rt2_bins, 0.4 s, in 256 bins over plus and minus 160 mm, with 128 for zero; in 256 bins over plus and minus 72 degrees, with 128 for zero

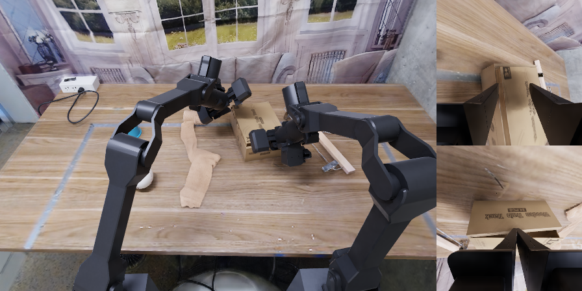R 406 -156 78, 48 24 -84, -28 95 12, 0. L 552 -52 108, 53 -55 -65, -2 -77 64, 44. Camera -139 7 658, 68 0 -73, -2 -100 -2

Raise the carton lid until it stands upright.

0 128 128 128 128 128 128 255 129 122 127 128 128 128 125
